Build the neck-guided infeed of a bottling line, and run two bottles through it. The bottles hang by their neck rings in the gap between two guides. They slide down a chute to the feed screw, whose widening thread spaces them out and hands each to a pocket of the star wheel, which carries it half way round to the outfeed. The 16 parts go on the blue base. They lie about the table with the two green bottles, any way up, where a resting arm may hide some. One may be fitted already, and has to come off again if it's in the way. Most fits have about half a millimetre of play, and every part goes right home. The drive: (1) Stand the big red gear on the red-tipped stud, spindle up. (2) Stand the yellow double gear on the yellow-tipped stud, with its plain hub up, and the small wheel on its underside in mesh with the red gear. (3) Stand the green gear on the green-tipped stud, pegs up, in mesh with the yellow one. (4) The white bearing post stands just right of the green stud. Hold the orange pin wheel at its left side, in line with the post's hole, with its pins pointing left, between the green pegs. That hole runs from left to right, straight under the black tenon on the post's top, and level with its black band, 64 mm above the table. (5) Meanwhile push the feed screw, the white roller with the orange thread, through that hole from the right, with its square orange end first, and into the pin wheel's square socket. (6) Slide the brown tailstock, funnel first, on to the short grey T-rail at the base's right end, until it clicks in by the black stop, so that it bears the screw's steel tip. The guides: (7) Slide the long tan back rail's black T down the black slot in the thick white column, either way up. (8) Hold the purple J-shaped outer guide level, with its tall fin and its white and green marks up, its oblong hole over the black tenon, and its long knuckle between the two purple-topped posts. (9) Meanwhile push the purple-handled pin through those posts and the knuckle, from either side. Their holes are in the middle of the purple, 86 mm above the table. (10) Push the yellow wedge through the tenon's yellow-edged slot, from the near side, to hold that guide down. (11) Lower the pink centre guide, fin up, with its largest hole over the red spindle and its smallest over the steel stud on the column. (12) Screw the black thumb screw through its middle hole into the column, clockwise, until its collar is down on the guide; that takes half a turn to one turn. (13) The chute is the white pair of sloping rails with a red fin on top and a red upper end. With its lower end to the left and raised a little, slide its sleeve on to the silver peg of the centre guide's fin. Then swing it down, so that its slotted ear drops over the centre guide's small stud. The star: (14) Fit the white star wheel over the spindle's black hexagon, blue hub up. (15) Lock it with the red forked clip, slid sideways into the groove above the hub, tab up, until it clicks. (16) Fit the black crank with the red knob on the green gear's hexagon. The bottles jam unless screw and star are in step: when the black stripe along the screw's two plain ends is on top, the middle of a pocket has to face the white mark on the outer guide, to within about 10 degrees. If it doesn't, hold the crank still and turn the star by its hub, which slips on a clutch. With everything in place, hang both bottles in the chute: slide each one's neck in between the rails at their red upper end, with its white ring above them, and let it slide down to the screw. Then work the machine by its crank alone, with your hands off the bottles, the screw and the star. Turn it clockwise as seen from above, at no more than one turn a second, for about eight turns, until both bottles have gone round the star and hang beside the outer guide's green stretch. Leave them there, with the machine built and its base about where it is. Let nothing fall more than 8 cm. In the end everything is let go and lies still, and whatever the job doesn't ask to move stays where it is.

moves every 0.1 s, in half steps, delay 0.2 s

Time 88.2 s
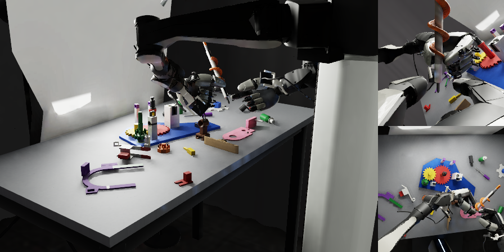C518 R537580607409486461463570561034 L526573604595480523497569572014

R496500482493500503500 L497494500
R496500485493502503500 L499494502
R496502488 L500494503
R496500488 L500494503
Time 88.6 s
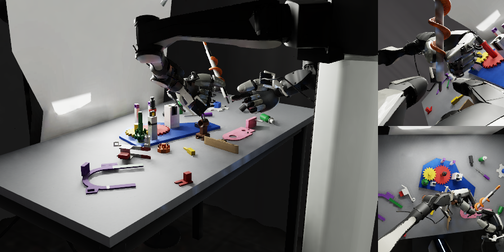C518 R537580605409484463463572559034 L526573604595480522497569573014

R497500490 L500494503
R497498493 L502496501
R499498494
R498498496
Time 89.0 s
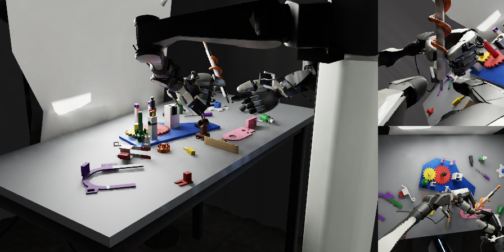C518 R536580604408483464463572559034 L526573604595480522497568573014

R498500496
hold
hold
hold
hold
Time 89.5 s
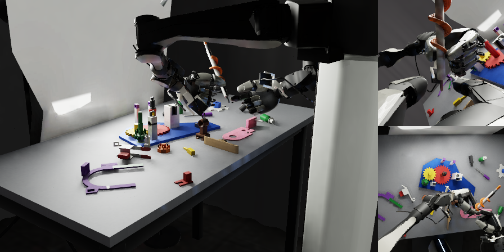C518 R536580603408482464463572558034 L526573604595480522497568573014

hold
R487494491503502500500
R474490484507504497500
R479488485
R479488485
R479494488500502500500
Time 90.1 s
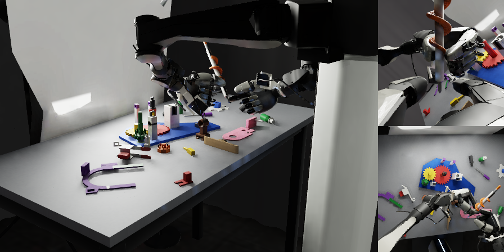C518 R533579601408485464465571561034 L526572604595480522497568573014

R483492490
R483494490
R483498493
R486498495
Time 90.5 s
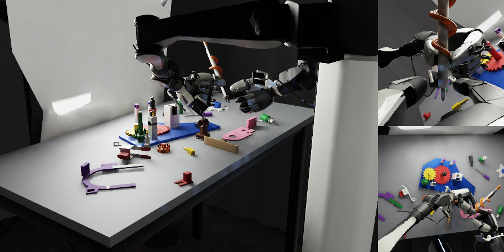C518 R530578600407485466466571562034 L526572604595480522497568573014

R488498496
R488498496
R488498496
R490498497
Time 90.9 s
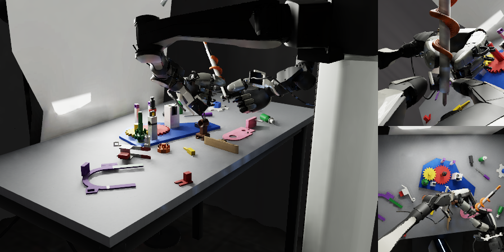C518 R528578599407485466466571561034 L526572604595480522497568573014

R492500497
R494500498
R496500499501500498467
R499500502501500498467
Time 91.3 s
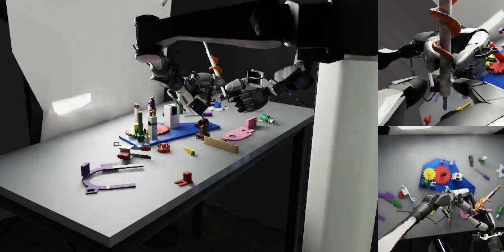C518 R526577598407485466466571561034 L526572604595480522497568573014

R499500502500500500482
R500500503500500500493 L496502502
R499500502500498500493 L496502502
R500500500500498500493 L496502502
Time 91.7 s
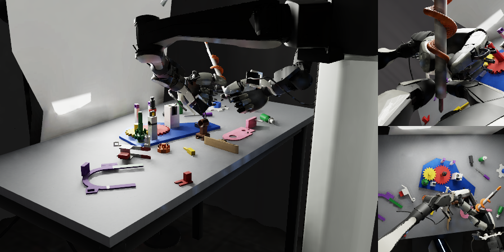C518 R526578598407486466467571562012 L527572604595479522499569573014

hold
hold
hold
hold
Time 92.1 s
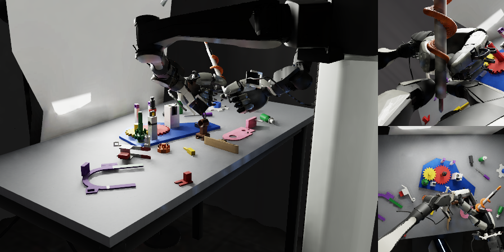C518 R526578598407486465466571562012 L526572604595479522499569573014

R500500500500500500514
R500500500500500500508
hold
hold
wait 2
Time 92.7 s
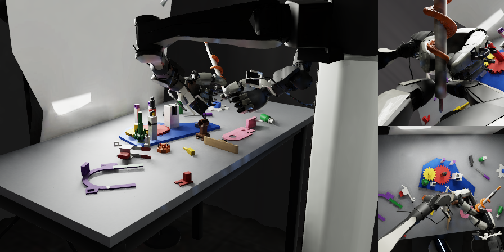C518 R526578598407486465466571562012 L526572604595479522499569573014

R506498502
R510498503
R508498503502500501486
R506500502503500500486
R504500501501502498492 L496502499
R504500501500502500492 L496502499
R503500502500502500493 L494500501
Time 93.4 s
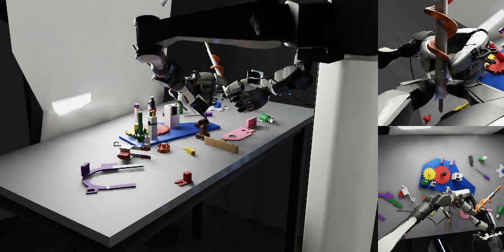C518 R526578598408485465465571562012 L527572604595478522500569573014

L494500501
L494500501
L496502499
L497500500
L497500500
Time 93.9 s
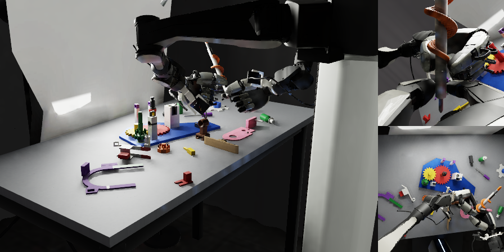C518 R527577598408486465465571562012 L527572604595478521500569573013

L497502500
L497502500
hold
R500500500500500500519
R500500500500500500519 L496500502
R500500500500500500514
R500500497500500500508
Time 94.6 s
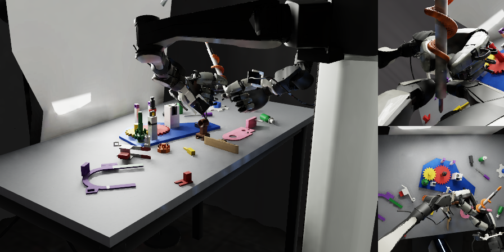C518 R527577598407486465466570562014 L527572604595478522499569573013

R500500497500498500506 L506500499
R498498496 L511498498
R498498496 L512498496
R498498496 L511498498
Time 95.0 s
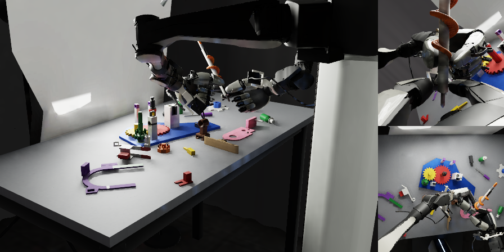C518 R527578599407486466467570563020 L525572604595479524497568573013

R498498496 L511498498
L508498499
L507498497
L506498499
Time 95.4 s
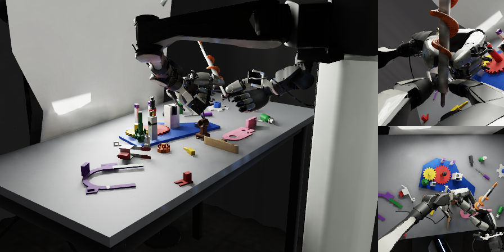C518 R527578599407486466467570563020 L525572604595479523497569573013

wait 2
R496498499
R493496500
R492494501497500500477
R495494504499502502477
R496494502502502501489
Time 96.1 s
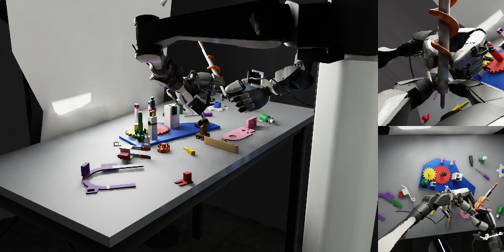C518 R527578599407487465467571562018 L525572604595479523498569573013

R497494500502500501491
R497494500499500502491
R499494502499502502491
R498496499
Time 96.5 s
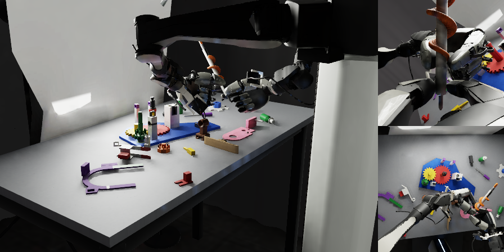C518 R527578599407487465467571562013 L526572604595479523498569573013

hold
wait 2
L500500500500500500519
L500500500500500500519
L500500500500500500514
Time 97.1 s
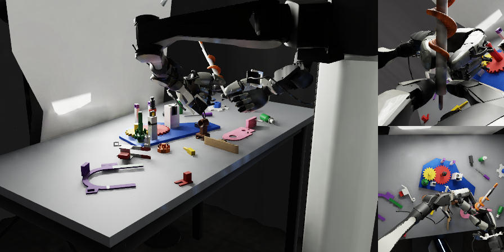C518 R526578599407487466467571562013 L525572604595479523498569573013

L501500498500500500508
L501500498500500500506
L498500499498500499505
hold
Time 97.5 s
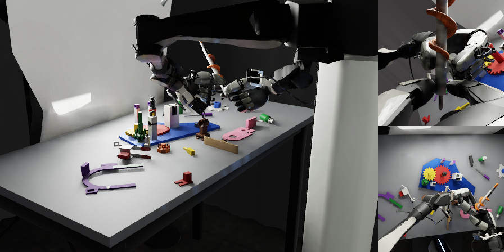C518 R526577599407486466466571562013 L525572604595479523497568573020

hold
R500502503
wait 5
L477508494
L455516488
L440514487497500508500
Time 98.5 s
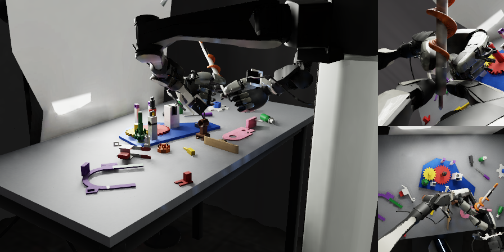C518 R526577598407486465466571562013 L525572604595479522498568573021

L435508491498502516500
L444506490502510528500
L454506489503512534500
L467510484503514537507
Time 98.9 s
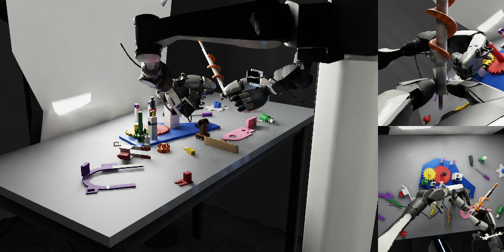C518 R526577598407486465466571562013 L516575601597487519495569572021

L476510478502516538507
L480512476502516538508
L483512476504518540507
L483512478504516540508
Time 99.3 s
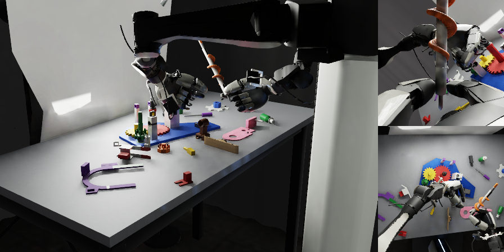C518 R526577598407486466466571562013 L509578598599512510485565574023

L483510478504516540507
L483510478503516541508
L483510478501516540507
L485510480504518540508
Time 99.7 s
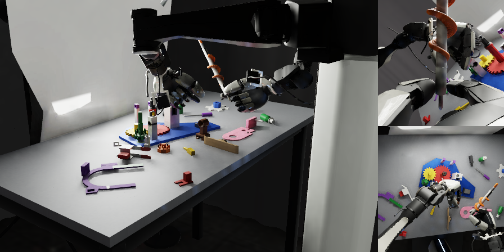C518 R526577598407486466466571562013 L506581593591540499475558578028

L485510480504518540507
R496506517513494492491 L485510480502516538508
R489510534526488487491 L487510481502516538507
R485506546533486484491 L487510481503516541508
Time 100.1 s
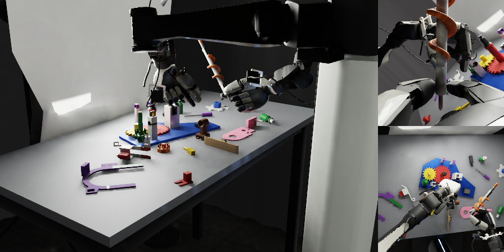C518 R526578598407488464467571562013 L503583590579561491470550581031

R486502554533488484491 L487510481503518541507
R488498548533488484491 L486512478501518540508
R488496545533488484491 L487514476501516537507
R488496541533488484491 L486514478501516540507
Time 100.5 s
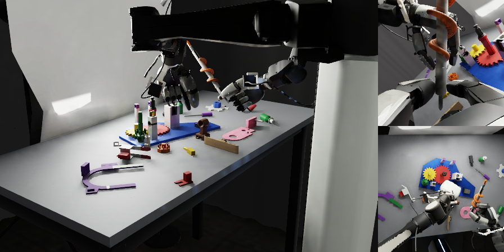C518 R524581603412508453467561572013 L500585587558580485467540585036

R487496540532488486491 L486514478501518540506
R488496538530488485491 L488512479501518540508
R487498535530488485491 L488512479501516537507
R487496532529488486491 L489512480501518537507
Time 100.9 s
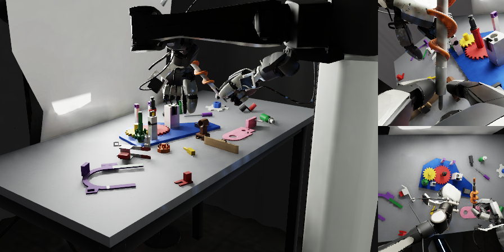C518 R522582609422534448465546582013 L497588583530594481467529590039

R486496530529488486491 L492512480502518538505
R486498527528488485491 L492512480502518538505
R484500523528486485491 L491514479501518540500
R485500521528486485491 L489514480501516540500
